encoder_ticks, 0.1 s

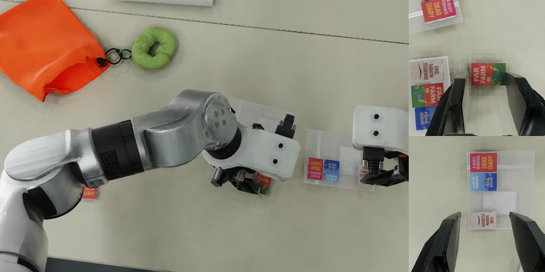R joints -70 -60 70 35 23 0 76, 314 -184 60, -6 41 -91, 100 8 -3, 41. L joints -67 25 -60 10 -15 42 -57, 272 -53 24, -8 -51 -86, -99 16 0, 31. Camera 65 -17 689, 36 8 -93, 22 -98 0
1246,1361,2841,2444,2312,2048,2915,41,1291,2332,1363,2158,1876,2528,1399,31

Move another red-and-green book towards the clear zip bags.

1246,1360,2841,2444,2312,2047,2916,41,1298,2330,1357,2168,1881,2511,1404,20
